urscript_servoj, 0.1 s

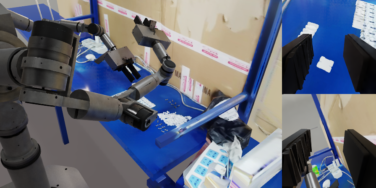R joints 150 -98 -73 -35 108 61 -80, 563 49 316, 23 93 30, 93 -12 -36, 38. L joints 36 77 -44 -67 -80 41 28, 519 44 47, 18 -77 -61, -95 -30 10, 36. Camera -76 -838 647, 49 68 -55, 81 -58 0
servoj([2.6105, -1.7114, -1.2681, -0.6175, 1.8848, 1.0685, -1.3894]) # right
rq_move(120) # right
servoj([0.6362, 1.3469, -0.7761, -1.1626, -1.3962, 0.7148, 0.4958]) # left
rq_move(127) # left

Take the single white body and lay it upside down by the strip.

rq_move(119) # right
servoj([0.6519, 1.3410, -0.7210, -1.2767, -1.1062, 0.7057, 0.0941]) # left
